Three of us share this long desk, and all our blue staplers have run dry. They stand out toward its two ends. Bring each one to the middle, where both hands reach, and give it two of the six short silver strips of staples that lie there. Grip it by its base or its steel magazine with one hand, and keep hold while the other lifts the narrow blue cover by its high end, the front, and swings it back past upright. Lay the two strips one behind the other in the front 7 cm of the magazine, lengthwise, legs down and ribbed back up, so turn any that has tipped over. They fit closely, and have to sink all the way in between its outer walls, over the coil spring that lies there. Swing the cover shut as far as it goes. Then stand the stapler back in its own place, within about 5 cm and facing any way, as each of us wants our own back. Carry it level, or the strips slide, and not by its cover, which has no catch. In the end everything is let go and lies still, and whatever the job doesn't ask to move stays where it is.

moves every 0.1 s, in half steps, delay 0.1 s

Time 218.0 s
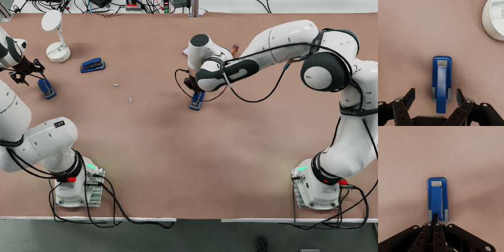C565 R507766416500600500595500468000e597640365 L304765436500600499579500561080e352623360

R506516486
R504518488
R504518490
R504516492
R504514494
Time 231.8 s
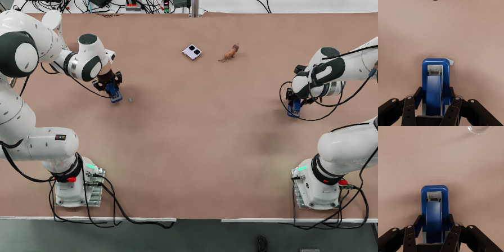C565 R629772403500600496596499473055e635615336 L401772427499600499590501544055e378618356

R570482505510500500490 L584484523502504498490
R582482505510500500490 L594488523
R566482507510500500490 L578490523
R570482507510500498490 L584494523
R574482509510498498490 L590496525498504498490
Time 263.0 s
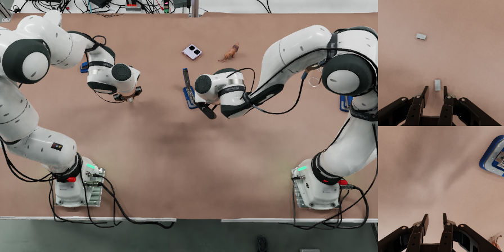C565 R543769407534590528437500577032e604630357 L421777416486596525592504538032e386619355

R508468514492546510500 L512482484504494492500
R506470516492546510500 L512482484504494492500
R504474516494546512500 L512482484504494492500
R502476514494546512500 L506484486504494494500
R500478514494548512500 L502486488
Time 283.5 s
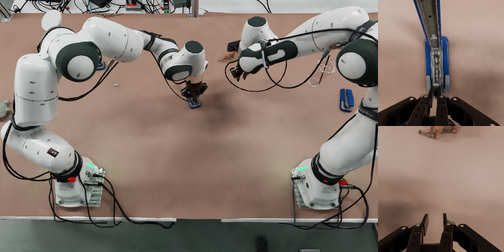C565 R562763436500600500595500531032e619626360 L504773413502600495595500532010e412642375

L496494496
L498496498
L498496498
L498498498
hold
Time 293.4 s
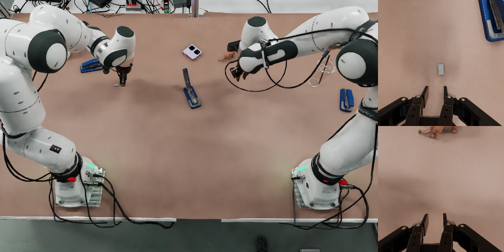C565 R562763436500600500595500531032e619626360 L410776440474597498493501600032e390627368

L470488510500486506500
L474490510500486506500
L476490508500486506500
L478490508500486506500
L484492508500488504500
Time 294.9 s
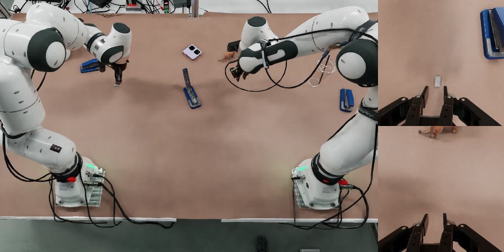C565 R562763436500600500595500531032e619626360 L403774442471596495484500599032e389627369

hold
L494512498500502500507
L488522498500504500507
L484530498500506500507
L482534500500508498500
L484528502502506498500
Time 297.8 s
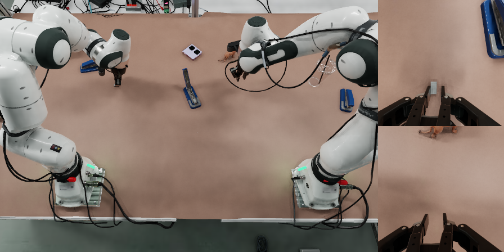C565 R562763436500600500595500531032e619626360 L401782443471596497488499599017e390630373

L500508488498500500490
L500508488498500500490
L500508488498498500490
L500508488
L500508488
L500508488
L500508488
L500486488
L500466488
L510442484498502500490
L522420482498504498490
L552420473498512496490
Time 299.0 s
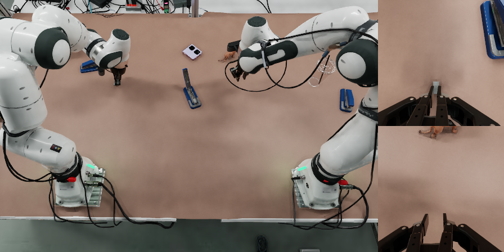C565 R562763436500600500595500531032e619626360 L401781443471596497488499599010e390630372

L578430465498518494490
L595446457496522494490
L573462461494518494490
L573468463494518494490
L576470465494518494490
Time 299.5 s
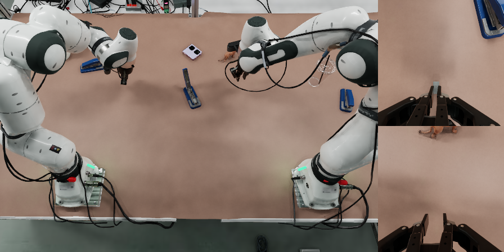C565 R562763436500600500595500531032e619626360 L413775439473596501499498600010e391626367

L588468465496520492490
L572468471496516494490
L578466471496518492490
L584466471496520492490
L594466469496522492490
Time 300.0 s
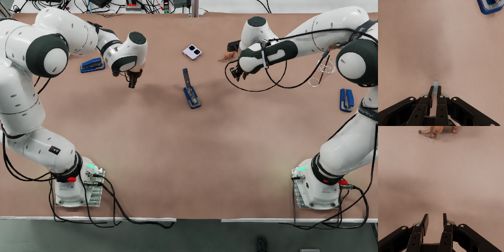C565 R562763436500600500595500531032e619626360 L426774434476597503511499599010e393626365

L576466475498516492490
L582466477498518492490
L586466479496520492490
L598466477496522492490
L580468481496516492490
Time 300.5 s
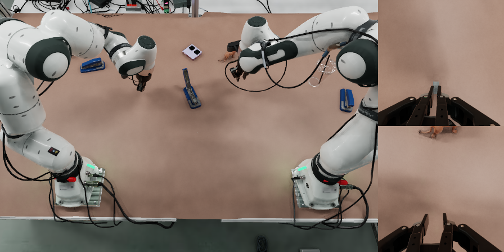C565 R562763436500600500595500531032e619626360 L439773429479598506523499597010e396625363

L584470479496516494490
L588474479494520494490
L600474475494522492490
L582478481494516494490
L586482479492518494490
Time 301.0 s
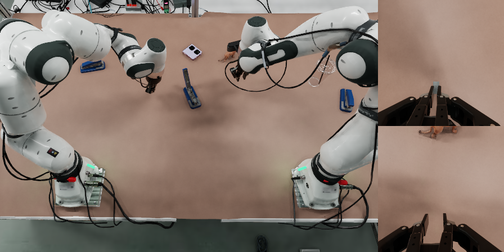C565 R562763436500600500595500531032e619626360 L453771425484598508535498594010e399626362

L592484479492520494490
L604484477492524494490
L586484481492518496490
L590484483490524494490
L592484485488532494490
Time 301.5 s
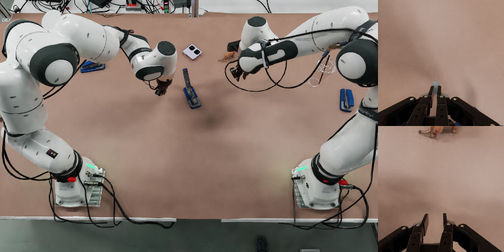C565 R562763436500600500595500531032e619626360 L467770421488599509547498588010e402627362

L584484487490530494490
L588484489488536492490
L592486489488542492490
L594486493486548492490
L596486497484548490490
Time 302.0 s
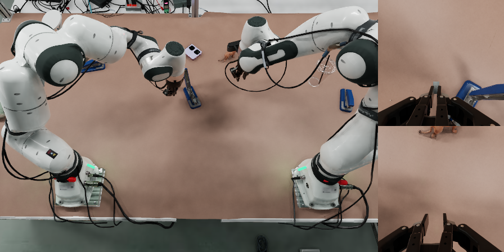C565 R562763436500600500595500531032e619626360 L480770419494600508566498575010e405630365

L594488499482550490490
L588488501482548492490
L568488501484534494490
L562488499484530496490
L558486495486528496490
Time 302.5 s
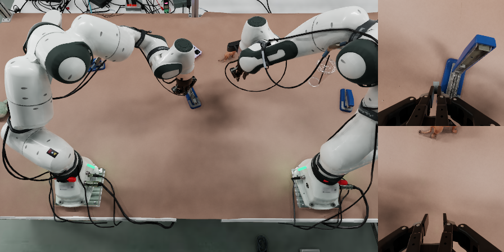C565 R562763436500600500595500531032e619626360 L493770419500600503585499552010e408635370

L556484493486528496490
L552482493486524496490
L540482493488516496490
L532488494488510498490
L526494494490508498490
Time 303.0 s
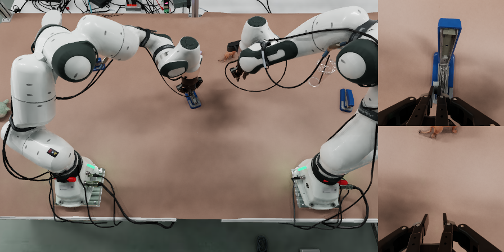C565 R562763436500600500595500531032e619626360 L499771420501600499592499540010e410639373

L524496492490508498490
L524498492490508498490
L526498494490506498490
L524494494492504498490
L522488494492504498490
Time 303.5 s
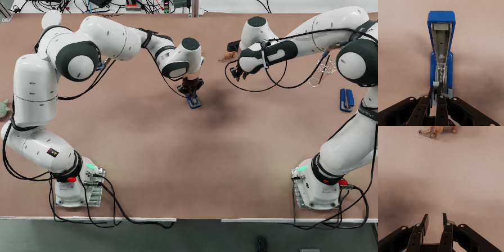C565 R562763436500600500595500531032e619626360 L500774419501600498593500537010e411642375

L520484494494504498490
L520480494494504498490
L520480496494502498490
L520480496494502498490
L516482494494502498490
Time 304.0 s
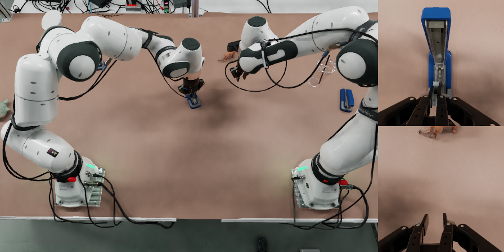C565 R562763436500600500595500531032e619626360 L501774419501600497593500536010e411642375

L510488496
L504496498
hold
L498504498
hold
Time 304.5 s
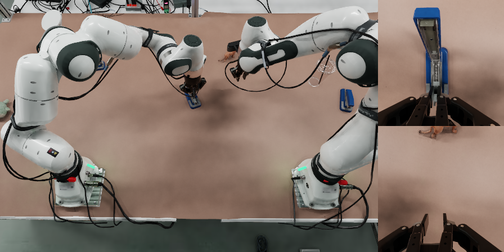C565 R562763436500600500595500531032e619626360 L503772419502600495594500535010e411643375

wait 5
L500502500
L500504498
L500506498
L500508498
L500510498
L500510500
L500510500
L502510500
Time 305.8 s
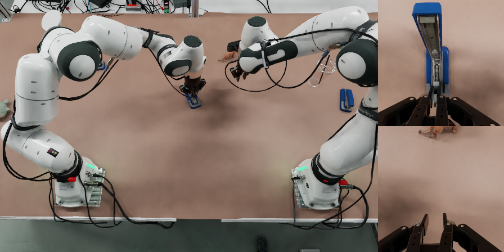C565 R562763436500600500595500531032e619626360 L502773418502600494594500535010e411643376

L502510502
L502510502
L502510502
L502508502
L502506504
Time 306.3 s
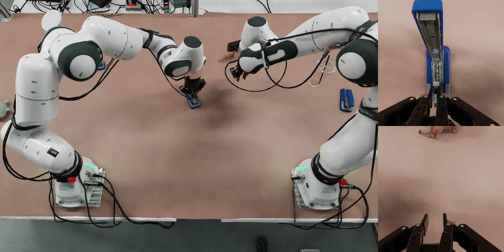C565 R562763436500600500595500531032e619626360 L502773418502600493594501535010e411643376

L502506504
L502506504
L502506502
L500506502
L498504502
L498502504
L498500504
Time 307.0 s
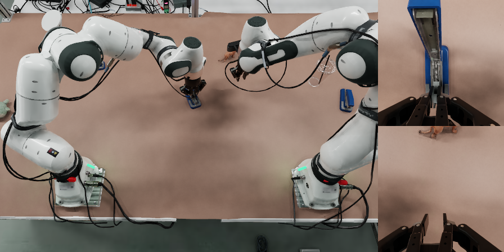C565 R562763436500600500595500531032e619626360 L503774418503600493594500535010e412644376

hold
hold
hold
L498496502
L498496502
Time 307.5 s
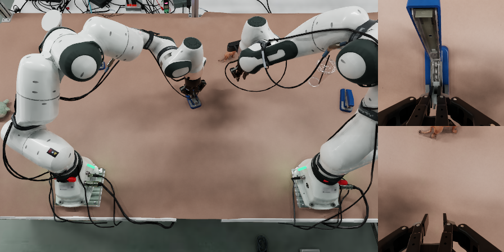C565 R562763436500600500595500531032e619626360 L503775418503600494594500535010e412644376

L498496502
L498496502502498502514
L498496500500498502514
L498494500500498500514
L498492500500500500506
L498482500500500500508
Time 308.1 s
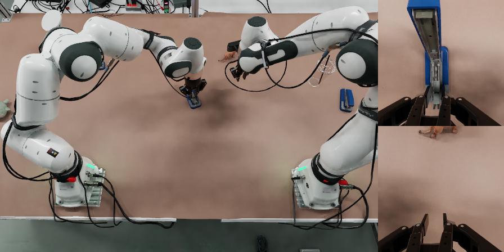C565 R562763436500600500595500531032e619626360 L503774418502600495594500535024e412644376

L498472498500500502508
L502466486502500502508
L506462470504500504500
L507462456506500506500
L505464448506500506500
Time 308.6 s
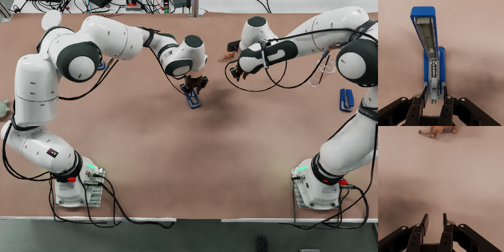C565 R562763436500600500595500531032e619626360 L505770418503600497594498535032e412642374

L497476458504500506500
L488486474
L482496488
L480502494
L480506494
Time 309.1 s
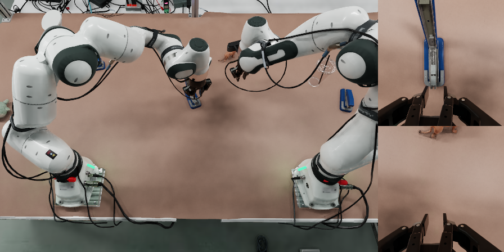C565 R562763436500600500595500531032e619626360 L507765413501600500594499535032e413639370

L482504494
L486502494
L490498496
L494496498
L498496498
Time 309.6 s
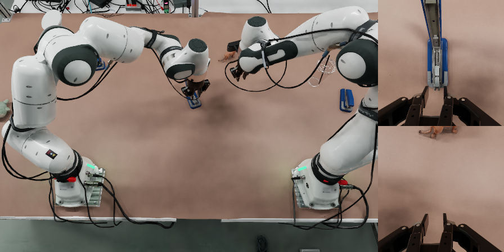C565 R562763436500600500595500531032e619626360 L505766412500600500593500535032e412638370

hold
hold
L504502498
L504502498
hold
hold
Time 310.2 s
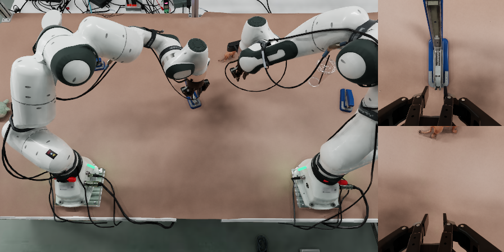C565 R562763436500600500595500531032e619626360 L505765412500600500594500535032e412638370

hold
hold
hold
hold
hold
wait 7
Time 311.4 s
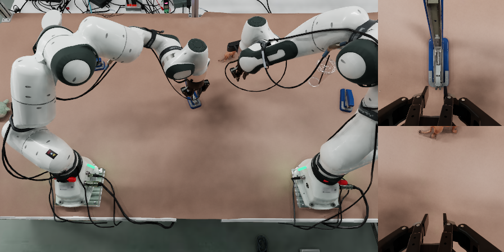C565 R562763436500600500595500531032e619626360 L505766412500600499594500535032e412638370

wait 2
L490468534500500500468
L479438566500500500468
L467410592500500500468
L459392603500502500484
L459400591
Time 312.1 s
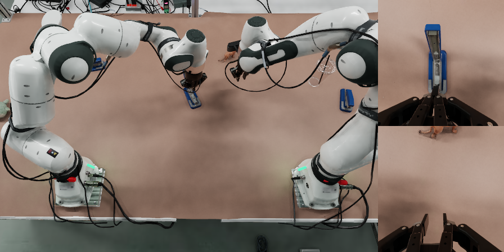C565 R562763436500600500595500531032e619626360 L502759422499600501593500536001e409637371

L465416573
L473434556494502498500
L477460554494502498500
L477476560492502496500
L481488556492502496500
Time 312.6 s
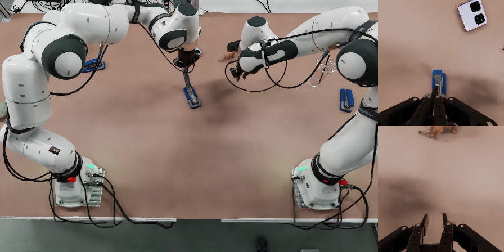C565 R562763436500600500595500531032e619626360 L494746440498600503593500537000e405636373

L481502564492502496500
L481514570492502496500
L489516556492504496500
L498540534492504496500
L508562510494504496500
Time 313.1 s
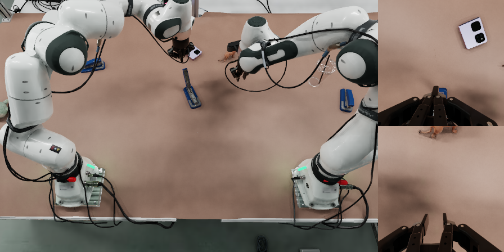C565 R562763436500600500595500531032e619626360 L488747453499600502593500537000e403639377

L514582496494504498500
L518592492
L516566496
L512538500
L516508488
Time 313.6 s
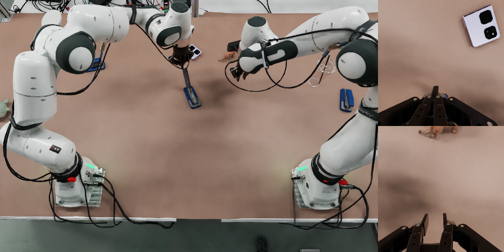C565 R562763436500600500595500531032e619626360 L489761452500600498593501537000e405645382

L520492476
L522482466
L521476456
L517470446
L515468436
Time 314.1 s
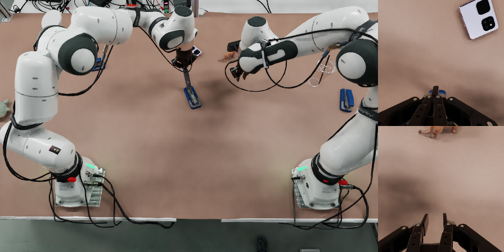C565 R562763436500600500595500531032e619626360 L493761448500600498594501535000e407646381

L513468430
L513472428
L511478428
L511482428
L511490428
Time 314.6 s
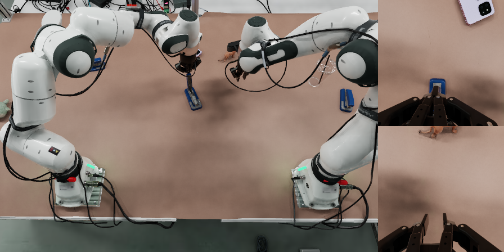C565 R562763436500600500595500531032e619626360 L497757439499600499594501535000e408641377

L513496428
L513504430
L513510430
L511518434
L509524436
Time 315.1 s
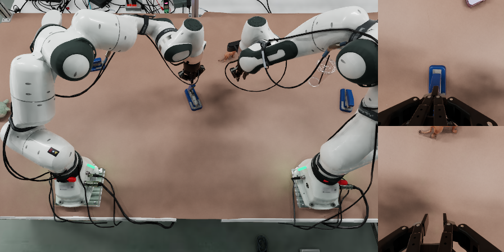C565 R562763436500600500595500531032e619626360 L501759428499600498594501535000e409639374

L507528444
L503528452
L500520468
L500520476
L500522482
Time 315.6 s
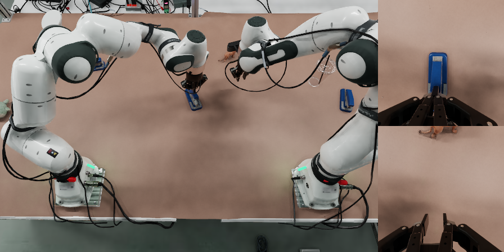C565 R562763436500600500595500531032e619626360 L503764419500600498594501535000e411639372

L500520486
L500522488
L500522490
L500518492e514496484
L498518494e514496484
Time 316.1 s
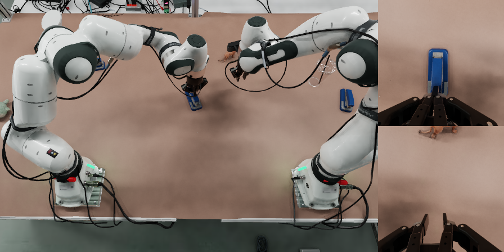C565 R562763436500600500595500531032e619626360 L504767416500600498594501535000e412640372

L500518492
L500516490
L500514492
L498512496
L496508498
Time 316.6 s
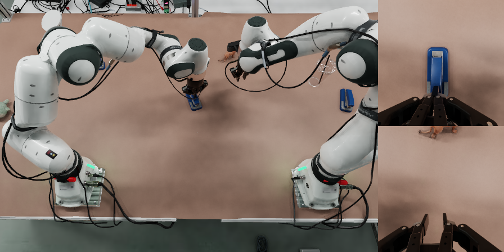C565 R562763436500600500595500531032e619626360 L504769415499600499594501534000e413641372

L496508498
L496508498
L496508498
L496506498
L496508496
L496508496
L496506496
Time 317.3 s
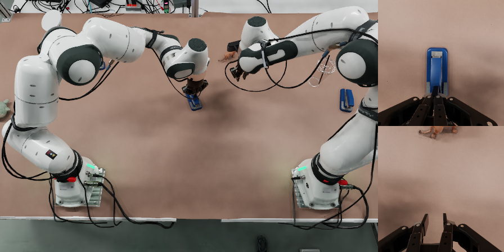C565 R562763436500600500595500531032e619626360 L505769416499600499594501535000e413641372

L496500496
L496494496
L496490496
L496488496
L496488496502498498540
L496488496502498498540
L494488496502498500540
L492488494500498500540
L492488494500498500540
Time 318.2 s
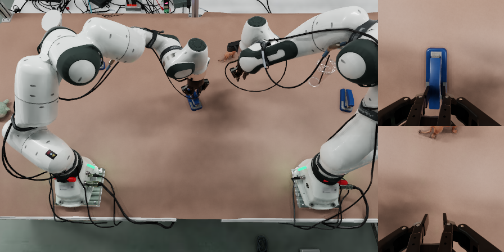C565 R562763436500600500595500531032e619626360 L505769416500600500594500535032e413640371

L492488494500498500540
L494490492500498500529
L496492494500498500516
L498496496
hold
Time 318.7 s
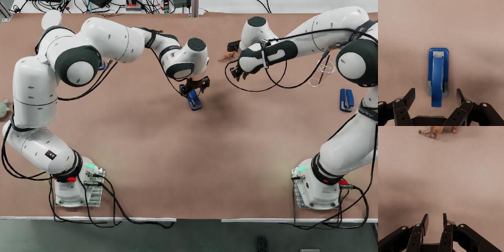C565 R562763436500600500595500531032e619626360 L504767415500600500593500536080e413639370

hold
L502504502
L504504500
L504504500
L504504500
L504504500
L500506510500502500500
L498508520500504500500
L494512530500506498500
L493514538498508498500
